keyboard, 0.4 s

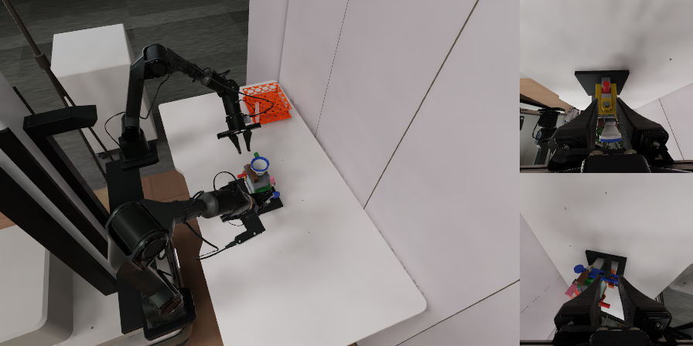R -23 823 517, 18 88 43, -88 34 -34, 28. L -59 849 791, 24 77 -59, 93 0 37, 28. Camera 959, 0 78 63, 100 0 0

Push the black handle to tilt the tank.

R> a1 r3 s1
